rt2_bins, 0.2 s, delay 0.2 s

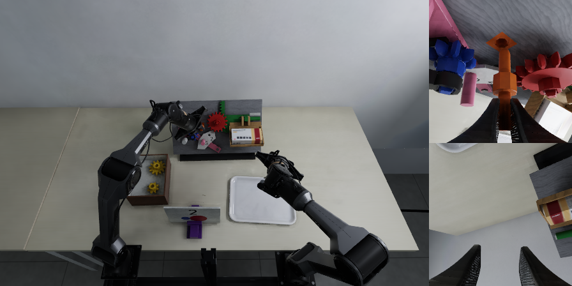R 307 -239 230, 69 -21 -70, 44 88 17, 37. L 469 50 188, 33 -44 -84, 50 -67 55, 11. Camera -168 -41 1030, 56 3 -83, 4 -100 -1

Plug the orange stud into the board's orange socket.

0 128 128 128 128 128 128 157 129 128 127 128 130 127 255
